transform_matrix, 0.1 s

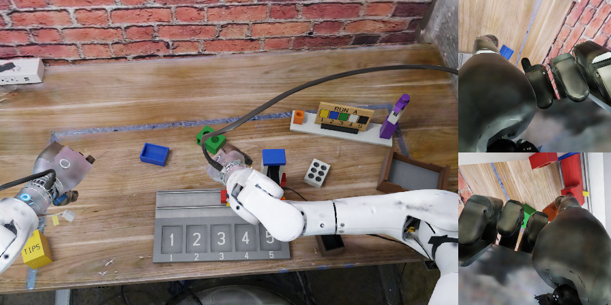R 523 -17 136, 15 -25 -96, -91 -42 -3, 20, tips 2 -146 243, 2 -174 245, 12 -136 156, 36 -137 149, 50 -146 133. L 483 324 270, 33 26 -91, 92 -32 24, 48, tips -45 142 231, -43 201 228, -16 150 130, 6 152 125, 21 164 111. Camera 27 31 1134, 50 -4 -87, -8 -100 0
right matrix: 0.396 -0.906 0.149 0.523 -0.872 -0.422 -0.248 -0.017 0.288 -0.032 -0.957 0.136; gripper: 0.020; thumb: 0.002 -0.146 0.243; index: 0.002 -0.174 0.245; middle: 0.012 -0.136 0.156; ring: 0.036 -0.137 0.149; little: 0.050 -0.146 0.133
left matrix: 0.233 0.916 0.326 0.483 0.909 -0.324 0.262 0.324 0.345 0.236 -0.908 0.270; gripper: 0.048; thumb: -0.045 0.142 0.231; index: -0.043 0.201 0.228; middle: -0.016 0.150 0.130; ring: 0.006 0.152 0.125; little: 0.021 0.164 0.111

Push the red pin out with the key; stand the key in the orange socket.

right matrix: 0.429 -0.893 0.140 0.524 -0.860 -0.451 -0.239 -0.017 0.276 -0.018 -0.961 0.137; gripper: 0.003
left matrix: 0.233 0.916 0.326 0.483 0.909 -0.324 0.262 0.324 0.346 0.235 -0.908 0.270; gripper: 0.050; index: -0.043 0.200 0.228
